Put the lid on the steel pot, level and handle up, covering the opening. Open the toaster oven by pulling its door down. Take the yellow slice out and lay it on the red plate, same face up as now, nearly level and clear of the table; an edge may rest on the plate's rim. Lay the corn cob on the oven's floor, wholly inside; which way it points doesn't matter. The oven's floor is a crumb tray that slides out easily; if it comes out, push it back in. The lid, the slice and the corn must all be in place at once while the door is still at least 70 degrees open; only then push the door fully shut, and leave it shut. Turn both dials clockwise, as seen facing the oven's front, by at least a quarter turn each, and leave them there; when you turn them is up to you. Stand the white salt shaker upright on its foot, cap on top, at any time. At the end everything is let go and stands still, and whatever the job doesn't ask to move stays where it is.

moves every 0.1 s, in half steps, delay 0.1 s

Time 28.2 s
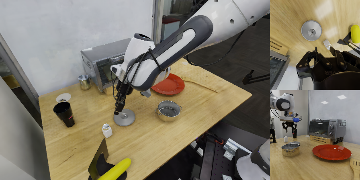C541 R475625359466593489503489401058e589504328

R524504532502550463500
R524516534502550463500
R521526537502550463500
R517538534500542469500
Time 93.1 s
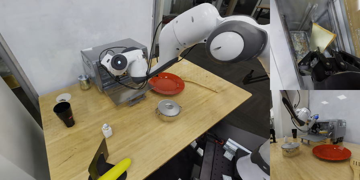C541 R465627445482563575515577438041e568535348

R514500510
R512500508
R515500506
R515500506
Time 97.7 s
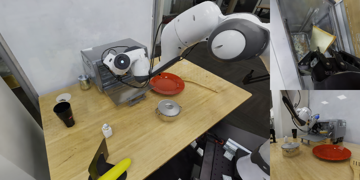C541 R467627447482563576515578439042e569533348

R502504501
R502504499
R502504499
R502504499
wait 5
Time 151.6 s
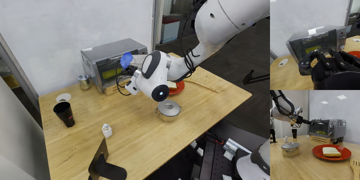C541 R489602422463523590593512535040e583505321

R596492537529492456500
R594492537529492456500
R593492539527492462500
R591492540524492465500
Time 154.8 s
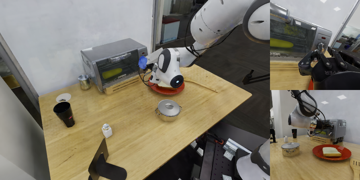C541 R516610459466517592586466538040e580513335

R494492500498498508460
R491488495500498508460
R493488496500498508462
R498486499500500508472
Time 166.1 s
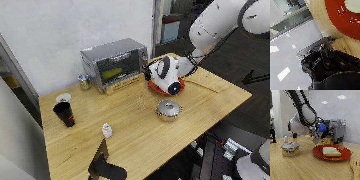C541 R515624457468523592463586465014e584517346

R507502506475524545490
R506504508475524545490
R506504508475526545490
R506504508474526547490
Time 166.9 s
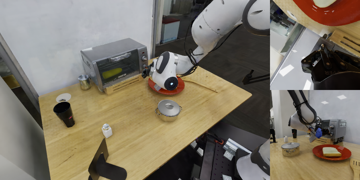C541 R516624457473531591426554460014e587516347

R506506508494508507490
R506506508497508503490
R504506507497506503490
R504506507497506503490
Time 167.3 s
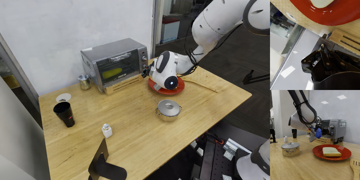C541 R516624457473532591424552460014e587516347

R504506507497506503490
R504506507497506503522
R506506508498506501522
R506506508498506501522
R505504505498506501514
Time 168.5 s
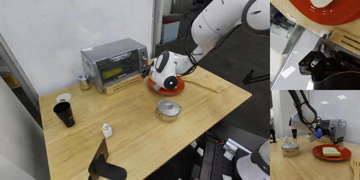C541 R516625458474532591424551460036e587516347

R504502501
R508494488
R510486472
R514480458
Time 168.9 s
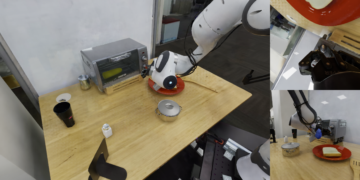C541 R516625458475533591422549461036e587516347

R519470447
R527456435504494485500
R531446426506488477500
R536436417510482465500
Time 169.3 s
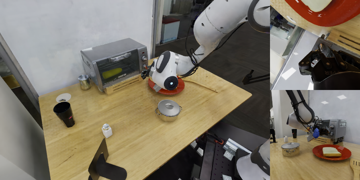C541 R516624453475534591423550460036e589513345

R538432409509478459500
R539430407510474455500
R539430405511474453500
R541432406511474453500
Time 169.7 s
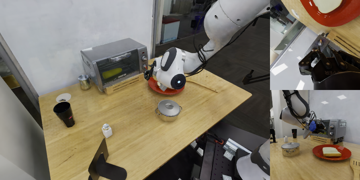C541 R518617443471536589438564454036e594506337

R543432406511472453500
R543434406511474453500
R544434409512474451500
R538448430510482465500
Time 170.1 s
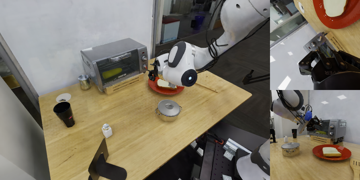C541 R520610433468539586458576450036e599500328

R532464453508490479500
R526480472505496489500
R522490481504498493500
R516494486
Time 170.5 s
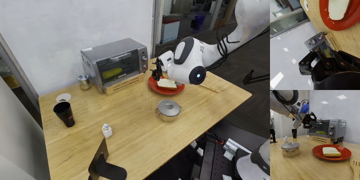C541 R523605426467541585472582450036e605497321

R514492487
R514490487
R513490489
R513490489
R513490489
R513490489
R513490489
R513490489
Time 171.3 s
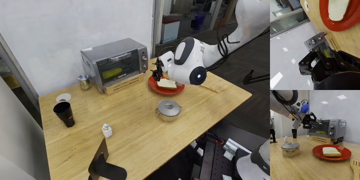C541 R524605425467541585473582450036e605496320

R511490491
R508492494
R505496497
hold
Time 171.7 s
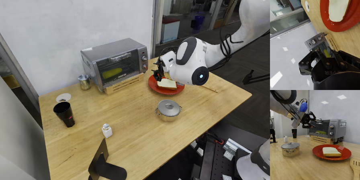C541 R525604424467541585474583450036e606496319

hold
hold
hold
hold
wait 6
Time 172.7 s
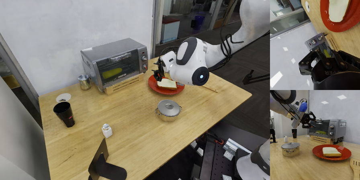C541 R525604424467541585474583450036e606496319

hold
hold
hold
hold
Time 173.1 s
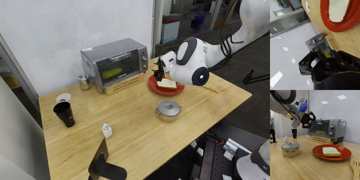C541 R525604424467540585474583451036e606496319

done
